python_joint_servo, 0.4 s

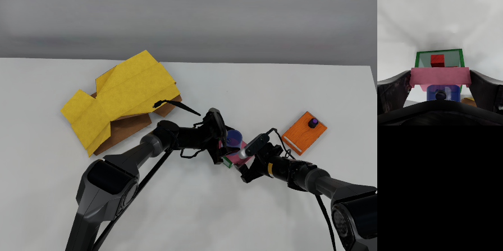R joints 10 117 -48 -69 -18 47, 379 -135 75, 45 41 -79, -67 74 0, 74. L joints -29 141 -92 90 -42 -60, 422 -86 108, 18 -85 -50, 97 23 -3, 55. Camera 37 43 1065, 41 0 -91, 2 -100 1
right.servo_j([0.172, 2.039, -0.836, -1.213, -0.317, 0.816])
right.gripper.move(0.074)
left.servo_j([-0.498, 2.468, -1.609, 1.575, -0.727, -1.041])
left.gripper.move(0.055)

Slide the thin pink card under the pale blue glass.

right.servo_j([0.164, 2.056, -0.837, -1.168, -0.351, 0.762])
right.gripper.move(0.033)
left.servo_j([-0.496, 2.482, -1.619, 1.557, -0.719, -1.015])
left.gripper.move(0.013)
